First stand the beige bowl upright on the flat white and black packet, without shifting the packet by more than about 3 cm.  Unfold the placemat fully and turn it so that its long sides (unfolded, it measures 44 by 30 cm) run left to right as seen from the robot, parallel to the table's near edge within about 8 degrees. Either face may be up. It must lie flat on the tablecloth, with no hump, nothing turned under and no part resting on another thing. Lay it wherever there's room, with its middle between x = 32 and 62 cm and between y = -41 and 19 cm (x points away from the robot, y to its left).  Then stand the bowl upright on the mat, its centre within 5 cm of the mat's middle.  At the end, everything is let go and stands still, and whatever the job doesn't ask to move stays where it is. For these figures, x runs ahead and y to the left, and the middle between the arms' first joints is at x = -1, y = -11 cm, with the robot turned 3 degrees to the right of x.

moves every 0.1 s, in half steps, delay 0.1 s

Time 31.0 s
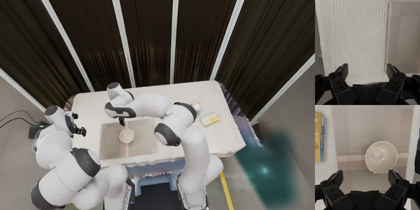C557 R432778393502598482510482402085e516671332 L360769361501600500599500510072e422652275

R500496498
hold
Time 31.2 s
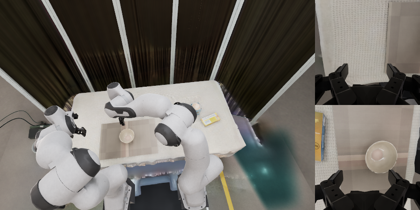C557 R432777393502598483510483402085e516670332 L360769361501600500599500510072e422652275

hold
hold
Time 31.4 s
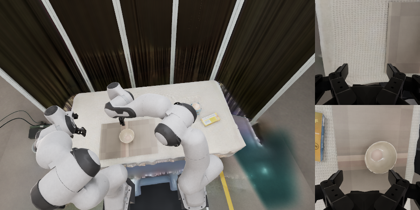C557 R432777393502598482510482402085e516670332 L360769361501600500599500510072e422652275

hold
hold
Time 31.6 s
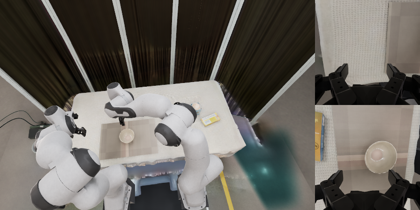C557 R432777393502598482510482402085e516670332 L360769361501600500599500510072e422652275

hold
hold
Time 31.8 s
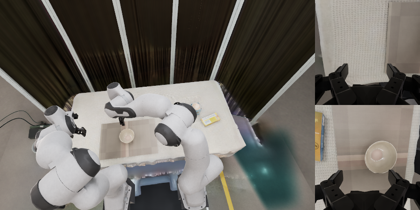C557 R432777393502598482510482402085e516670332 L360769361501600500599500510072e422652275

hold
hold
